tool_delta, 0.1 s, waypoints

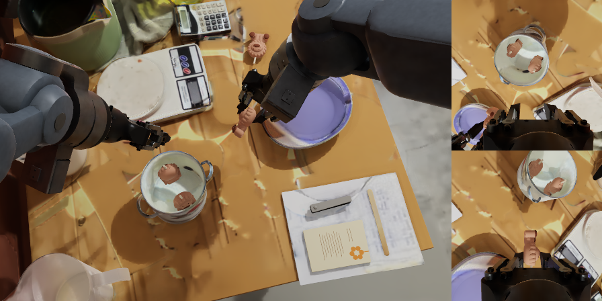R -31 756 338, -39 92 7, -80 -37 47, 26. L -176 691 281, 26 93 26, -90 13 43, 40. Camera 855, -9 94 34, 100 9 0

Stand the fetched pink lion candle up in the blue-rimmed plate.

R500492494496496485490 L500500500500500500501
